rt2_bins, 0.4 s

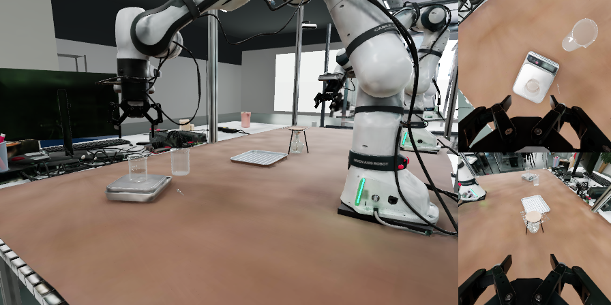R 402 -257 225, 15 63 -76, 97 -23 -1, 87. L 592 827 175, 3 1 -100, -55 -84 -2, 88. Camera -121 1322 310, 58 -78 -21, -80 -60 0

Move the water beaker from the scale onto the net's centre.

0 128 128 128 128 128 128 1 128 128 129 128 127 128 1
